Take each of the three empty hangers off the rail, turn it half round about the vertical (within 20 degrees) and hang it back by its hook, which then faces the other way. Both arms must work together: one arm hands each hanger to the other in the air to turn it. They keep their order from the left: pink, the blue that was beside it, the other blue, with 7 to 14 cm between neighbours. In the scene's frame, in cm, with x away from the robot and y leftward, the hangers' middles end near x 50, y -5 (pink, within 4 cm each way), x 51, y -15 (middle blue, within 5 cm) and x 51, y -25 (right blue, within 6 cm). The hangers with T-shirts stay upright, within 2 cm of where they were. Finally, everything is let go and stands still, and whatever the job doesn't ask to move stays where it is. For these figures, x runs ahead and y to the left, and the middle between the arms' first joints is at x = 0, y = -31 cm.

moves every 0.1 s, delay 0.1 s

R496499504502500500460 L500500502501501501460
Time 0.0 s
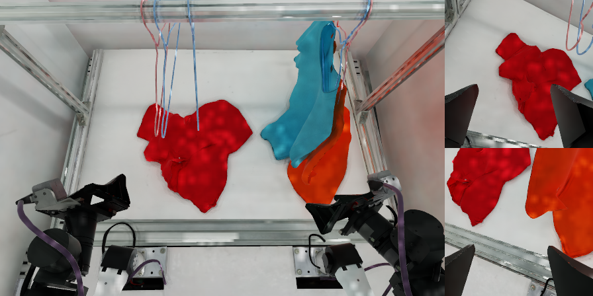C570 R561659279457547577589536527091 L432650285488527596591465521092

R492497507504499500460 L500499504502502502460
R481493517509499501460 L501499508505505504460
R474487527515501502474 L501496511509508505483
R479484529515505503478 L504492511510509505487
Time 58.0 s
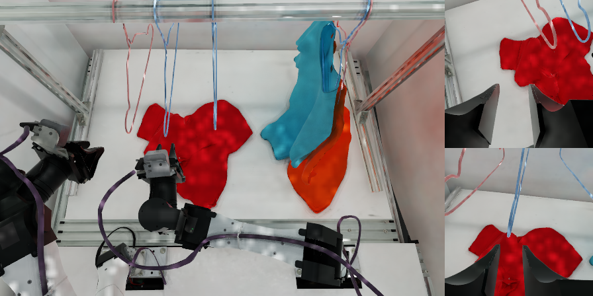C570 R465650310491499600600496509027 L426643304531537588594502466036

R494499502499504500500 L501514495497508498500
R494498502499504501500 L501515495497508497500
R495498501500504501500 L502514496497507497500
R498497501500504501500 L505510496498506497500
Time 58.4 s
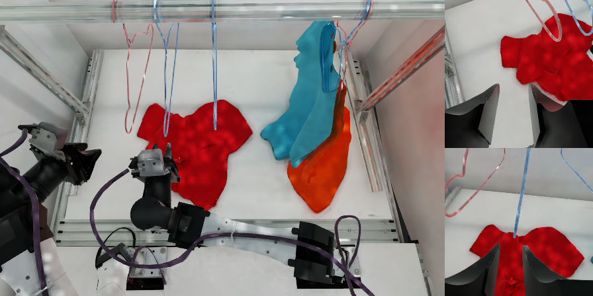C570 R463651311492499600600496508027 L424645304533538587593502464036

R500496500500503501500 L508507495498506497500
R501494501500503501500 L508507495498505496500
R502492501500503502500 L508507495498505496500
R502492501500503502500 L508506496498505496500
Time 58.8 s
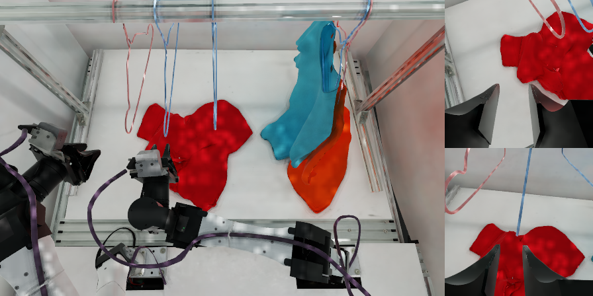C570 R462652311493500600600495507027 L423645304534538586593503463036

R502494501 L507506496498504496500
R501498500 L505506498498503497500
R500502500 L502505499
R500503500 L500503500
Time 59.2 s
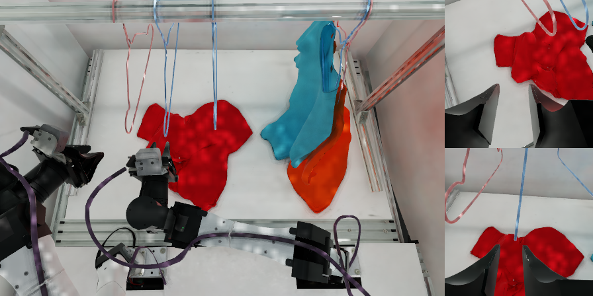C570 R463649311496499600600497504027 L425647303538538584591499459036

R499503500
hold
hold
hold
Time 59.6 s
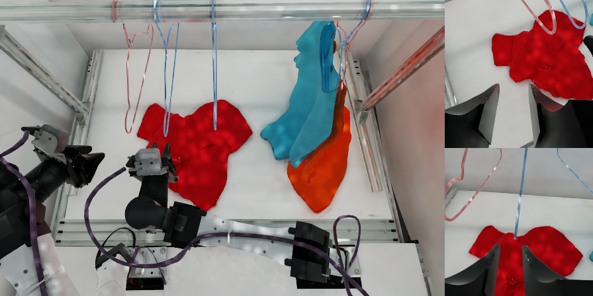C570 R463650311496500600600496504027 L425647303539538584591498459036

R501498507499500500500
R502498514498501500500
R503496527498502500500
R502497536499502500500
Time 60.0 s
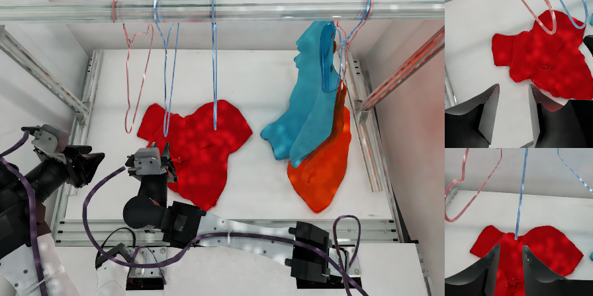C570 R462650311496500600600497504027 L425647303539538584591498459036

R504500535
R504503536499502498500
R502501531
R499497528500500499500
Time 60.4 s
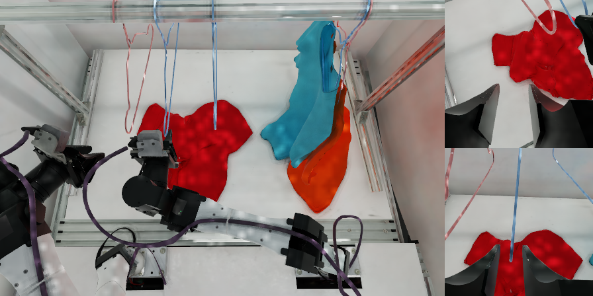C570 R463649321501501600600497499027 L425647303539538584591498459036

R501497524
R502498523
R502499520
R501498518
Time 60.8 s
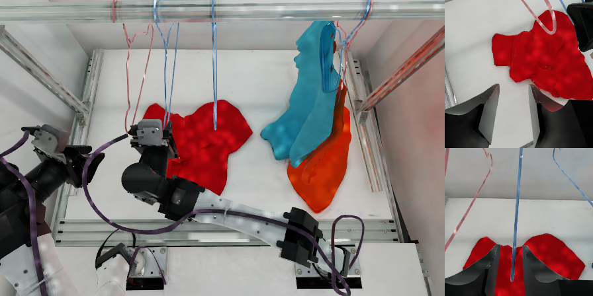C570 R463649326502501600600498498027 L425647303539538584591498459036

R502498518
R502498518500500498500
R502498518
R502498517
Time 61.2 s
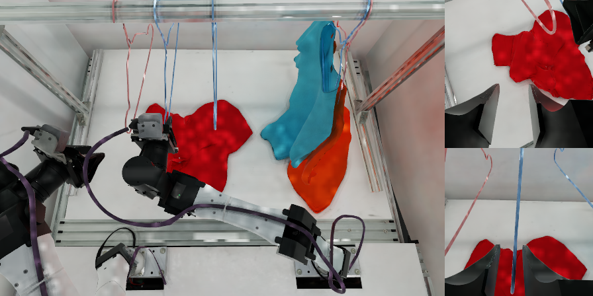C570 R463648329502501600600499498027 L425647303539538584591498459036

R503500514
R503499511
R502499509
R502498508
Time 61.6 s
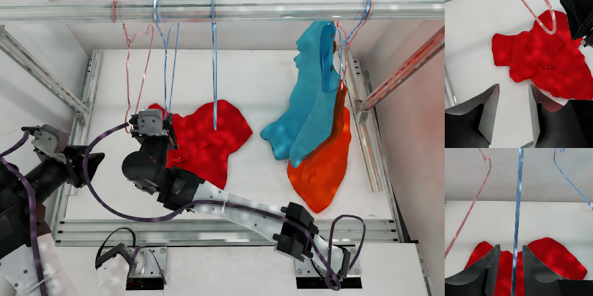C570 R463649331503501600600498497027 L425647303539538584591498459036

R502498508
R502499508
R502498507
R502499505
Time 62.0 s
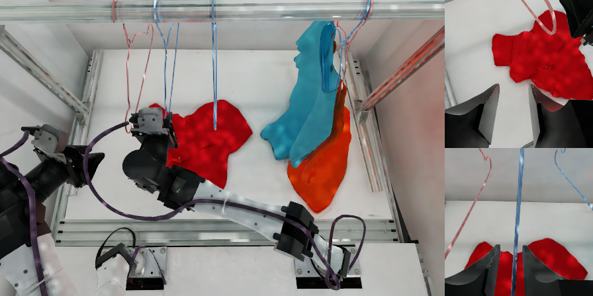C570 R464648332502501600600497498027 L425647303539538584591499459036

R500499502
hold
hold
hold
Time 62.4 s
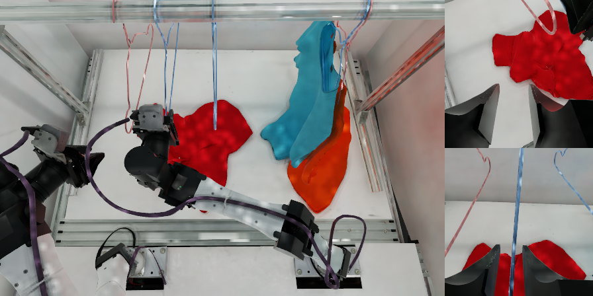C570 R464648333502501600600496498027 L425647303539538584591499459036

hold
R500500499500500501473
R500500499500500501473
R500500499500500501482
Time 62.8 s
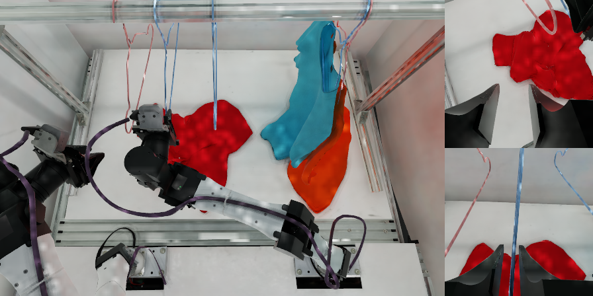C570 R464648333501501600600496499011 L425647303538539584591499459036

hold
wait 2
R500493498502501500497
R499486498504501500497
R499477495507501501497
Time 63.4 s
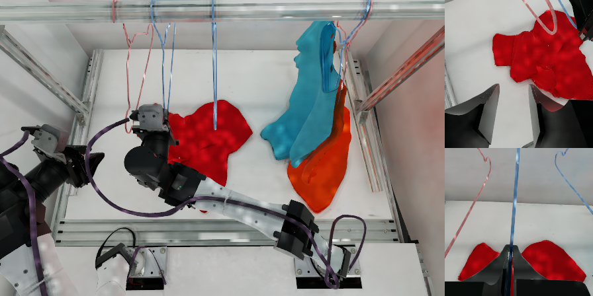C570 R464648333501501600600495499004 L425647303538539584591499459036

R500469494509501501497
R498470481508502502497
R496474467506503503497
R496483453502502502497 L502500499
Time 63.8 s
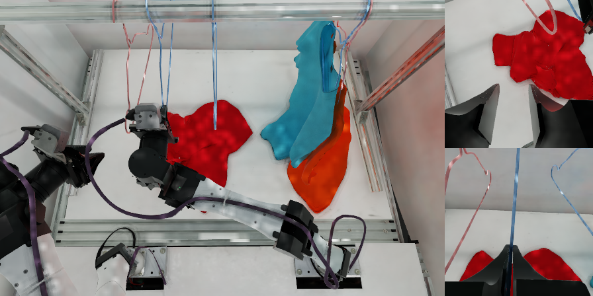C570 R464642332502495600600495498004 L425647303538539584591499459036

R498489447 L503501499500502500500
R503493456499501501497 L503501499
R520497464497497498497 L508503498501506500500
R535493469495492498497 L513506496501509500500
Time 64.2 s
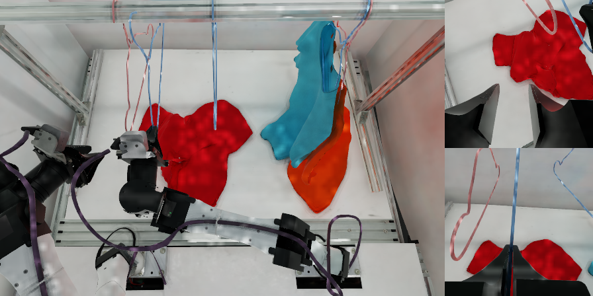C570 R459644317500495600600493500004 L425647303538539584591499459036

R540489472495490500497 L515507496501511500500
R541485474495487503497 L520509494500514499500
R537494476495484503497 L523509492500515499500
R534511474493482498497 L525511492500517498500
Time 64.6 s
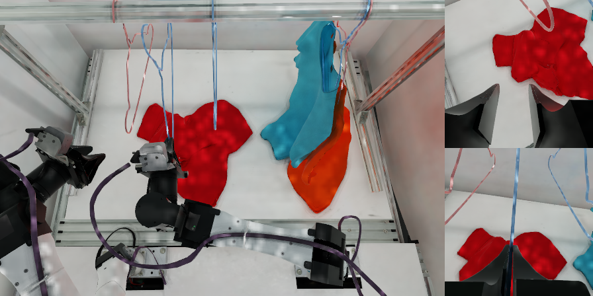C570 R472643310491500600599489509004 L426648302542538582588503454036

R532519474493481496497 L527513491499518497500
R531518473492480496497 L528513491499519497500
R532517474493480497497 L529513490499518496500
R534516475493480498497 L530513489500519496500
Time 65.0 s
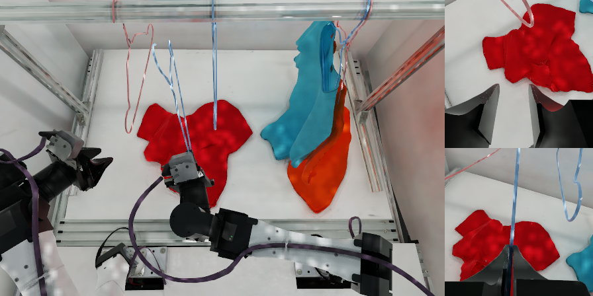C570 R481649305476508597596484524004 L430651301550539577583504444036

R535516476493479498497 L530512488500519496500
R533516478493480498497 L529511489500518496500
R533517479494479498497 L530511489500519496500
R534519481494479498497 L530512488499519496500
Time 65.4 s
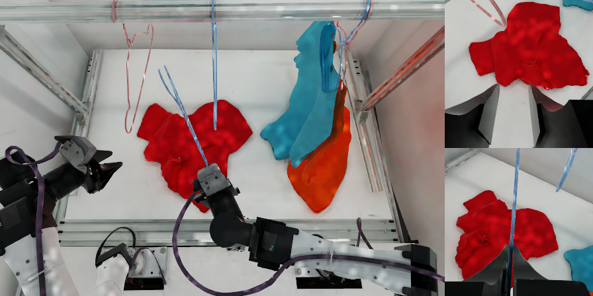C570 R491653297458515590588482544004 L436654300560539570574506434036

R531519485495482498497 L528511488499518496500
R533518485495481497497 L528511487499518496500
R533518484496479497497 L529511486499518495500
R532519485497480496497 L528510486499517495500
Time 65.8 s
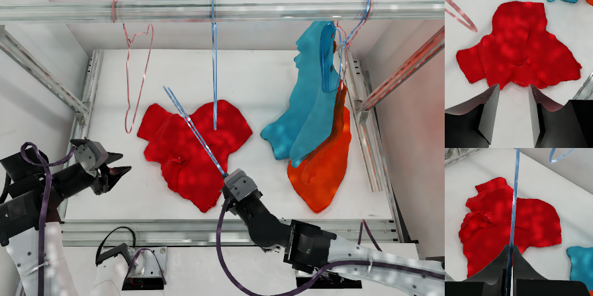C570 R502657293444521580579485559004 L441657298568540562565507424036

R535519484498479497497 L529511485499518495500
R533518482498478497497 L529511485499518495500
R533522482498478497497 L529511485499518495500
R534522480499477497497 L529511484499519494500
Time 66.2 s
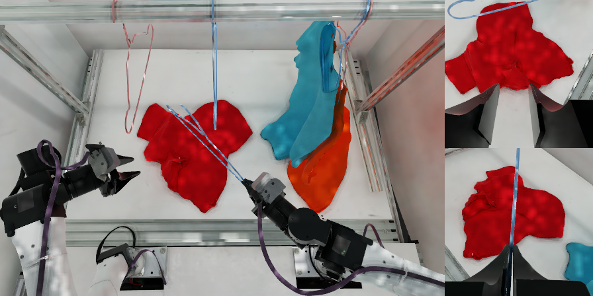C570 R514661290432524570568486571004 L446660296575540552553508416036

R533523477499476497497 L529510484499519494500
R526522478499478497497 L526508484498517494500
R525523475500477498497 L527509483498517494500
R523524473500475499497 L528509482498518494500
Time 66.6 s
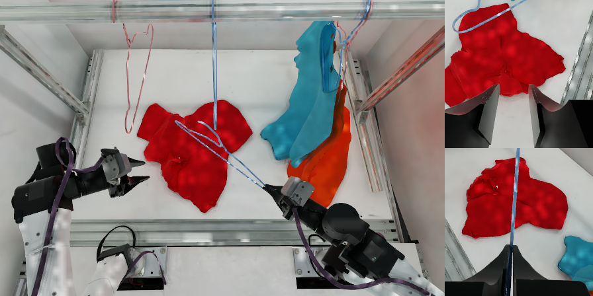C570 R527664286423524559558487580004 L451664295582541540540509409036

R515523477500480498497 L523507484498515494500
R514523476501479499497 L524507484498515494500
R510521474502477500497 L523507483498515494500
R509519478502480501497 L522505483497513494500
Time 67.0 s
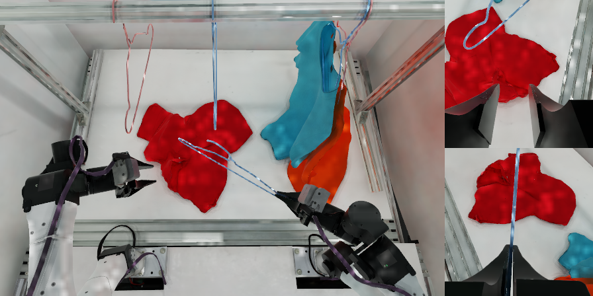C570 R535669282416525549547486587004 L456667293586541530528511405036

R509519481502482502497 L522505483497514494500
R502519478503480502497 L520505484497513494500
R502519479503480503497 L521505484496513493500
R504518483503484503497 L520505484496512493500
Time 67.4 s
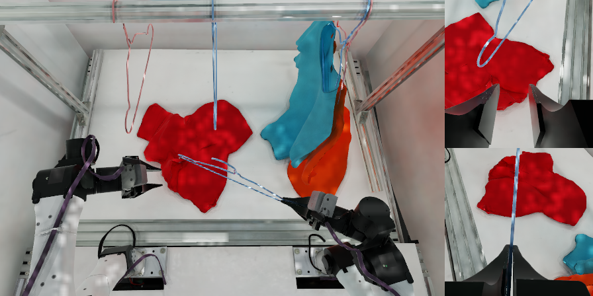C570 R540674279411523539537486592004 L460670291589542519515512402036

R500513485503486503497 L516502485496509493500
R497512486503486503497 L515501485496508493500
R497513487502487503497 L515500486496508493500
R498515490501489503497 L516501485495508494500
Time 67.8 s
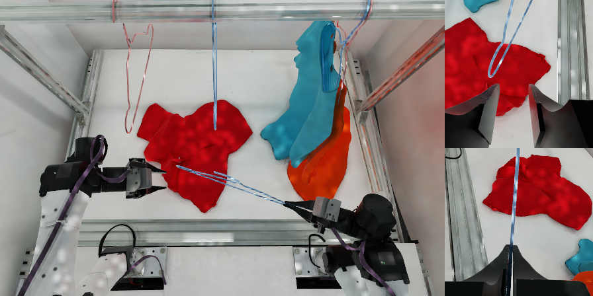C570 R540676276407520532528482594004 L462671290590542514509514401036

R499518491500490503497 L517502485494509494500
R499518491500490503497 L516502484494508494500
R499515491500491503497 L514501486494507494500
R498511492499493503497 L511499487494505494500
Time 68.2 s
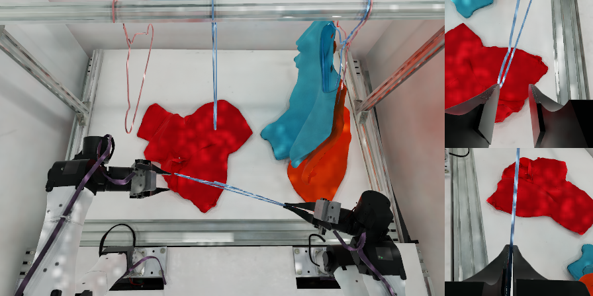C570 R541679276406519527524481595004 L465673289590542508503514401036

R497509492499494503497 L509498488494503494500
R497508492498495503497 L508497488494502494500
R498507493498496502497 L508497488494502494500
R498507494498496502497 L508496488494502494500
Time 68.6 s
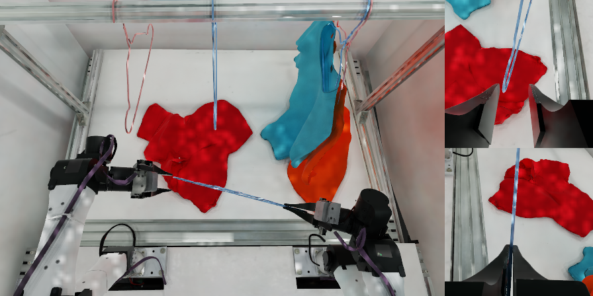C570 R541679275405518525522480596004 L465673289591542507502514401036

R498506495498497502497 L507496490495502494500
R499505496498498502497 L505496493496502496500
R499502498 L503498496498501497500
L502499498
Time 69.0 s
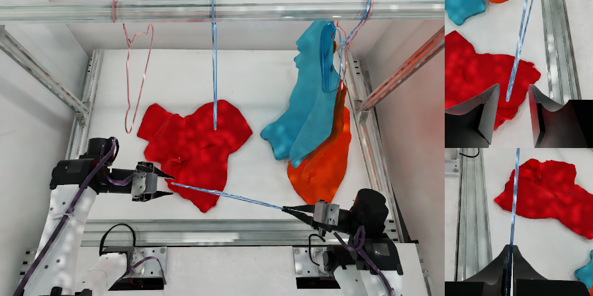C570 R540681274404517522519482596004 L467672286592538504500510400036

hold
hold
hold
hold
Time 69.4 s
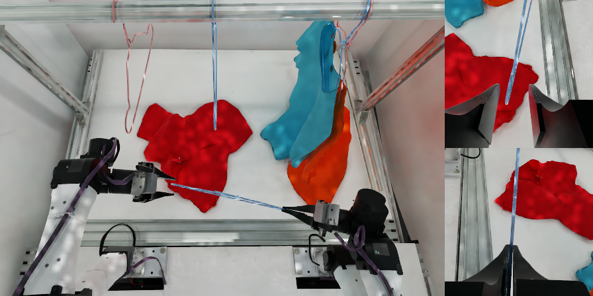C570 R540681274404517522519482597004 L467672286593536503500509400036

hold
hold
hold
hold
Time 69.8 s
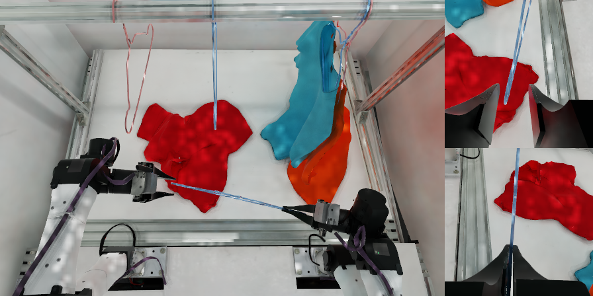C570 R540681274404516522519482596004 L467672286593536503500509400036

hold
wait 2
L503504501500502500500
L508508501500504499500
L514513501500507497500
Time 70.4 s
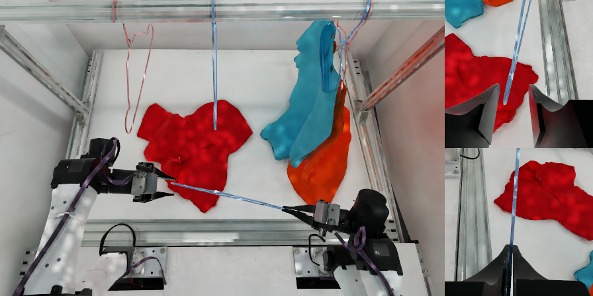C570 R540681274404516522519482596004 L468672285593536503499509400036

L518517503499509495500
L514513505499507495500
L513511507500507495500
L512507506502506495500
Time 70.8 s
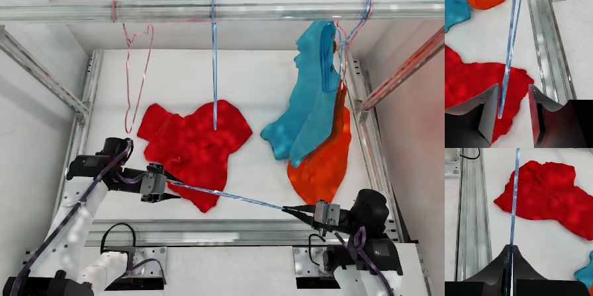C570 R540681274404516522519482596004 L472677285594535494491506401036

L513507505502506494500
L511506504502505495500
L509505504502504495500
L508504504501504496500
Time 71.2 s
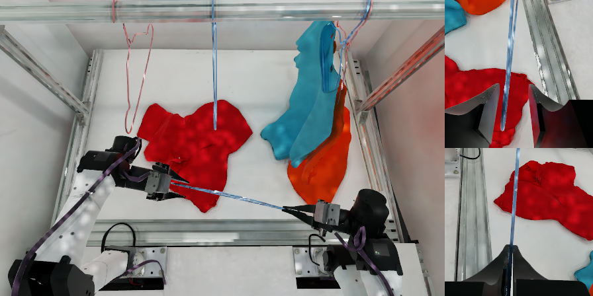C570 R540681274404516522519482596004 L475680285594532489486507401036

L509505504501504496500
L509506503500504496500
L509505504501504496500
L507503503501503496500
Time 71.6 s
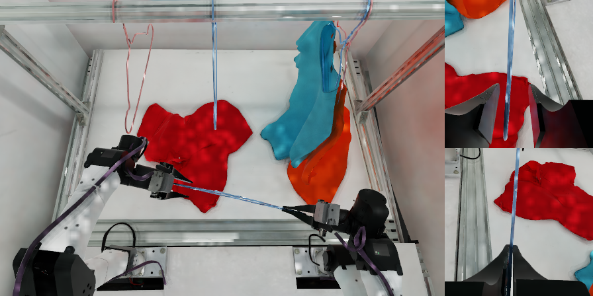C570 R540681274404516522519482596004 L477682286594530485482508402036

L505502503500502497500
L503500503500501497500
L502499502
L502499502
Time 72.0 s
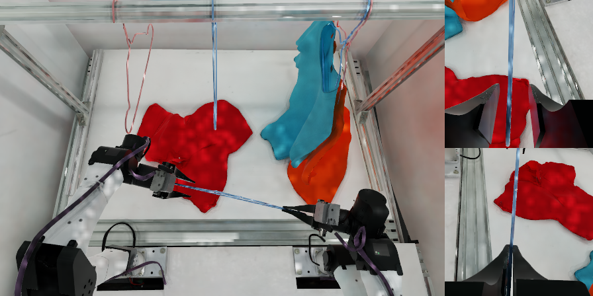C570 R540681274404516522519482596004 L478683286594529483480508402036

L502499502
L501499502
hold
hold
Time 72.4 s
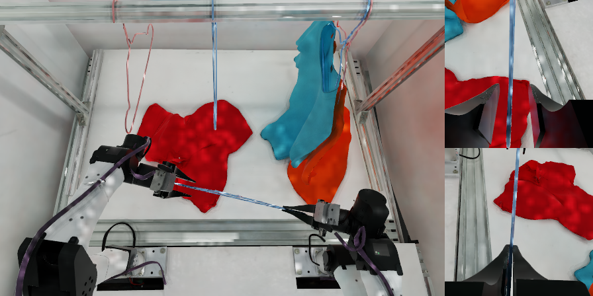C570 R540681274404516523519482596004 L479683287595528483480508402036

L500498500
L500498500
hold
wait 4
L499499501501500500464
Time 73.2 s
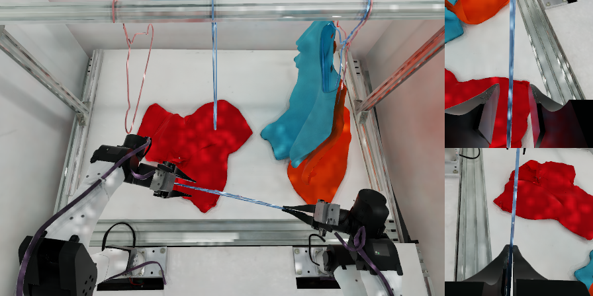C570 R540681274404516523519482596004 L479683287595527483480508402036

L499499501501500500464
L500499501501500500476
hold
hold
